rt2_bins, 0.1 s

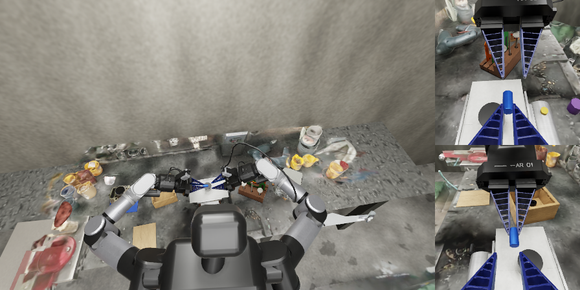R 393 -8 198, -8 91 -40, 100 9 1, 29. L 398 44 187, 7 -93 -36, -100 -8 0, 13. Camera -106 -21 1155, 62 -2 -78, -5 -100 -1

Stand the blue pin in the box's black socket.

0 129 130 127 120 126 129 170 136 131 127 142 127 128 255
